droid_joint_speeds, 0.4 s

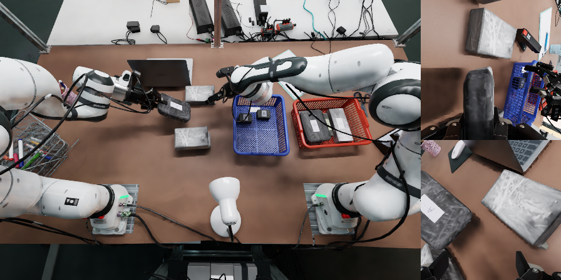R joints 15 38 35 -107 48 164 -43, 477 45 126, 1 69 -72, 60 -58 -55, 89. L joints -7 3 -4 -143 -73 127 35, 437 279 164, 0 -77 -64, 19 -63 76, 34. Camera -11 34 933, 32 2 -95, 0 -100 -2

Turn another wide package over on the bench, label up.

[-0.06, 0.18, 0.20, 0.06, 0.33, 0.15, 0.10, 0.00, -0.07, 0.20, -0.05, 0.07, -0.12, 0.18, 0.28, 1.00]
